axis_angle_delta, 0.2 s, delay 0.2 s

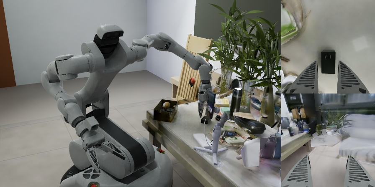R 336 -267 174, 93 -2 -38, -2 -100 0, 119. L 166 662 42, 6 7 -100, -95 -29 -8, 66. Base. Camera 1150 -855 846, -69 64 -34, 68 73 0

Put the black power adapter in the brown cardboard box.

right position: 0.0 0.0 0.0
left position: 0.1 0.0 -0.7; rotation: -0.96 0.06 0.28 0.1; gripper: 6.6
base: 0.0 0.0 0.0
